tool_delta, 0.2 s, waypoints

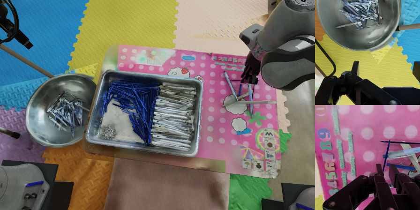R 299 677 365, 0 100 0, -19 0 -98, 19. L -497 544 458, 0 100 0, -77 0 63, 89. Camera 984, -4 93 36, 100 5 0

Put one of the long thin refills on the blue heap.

R498501509500501503500 L500500500500500500500
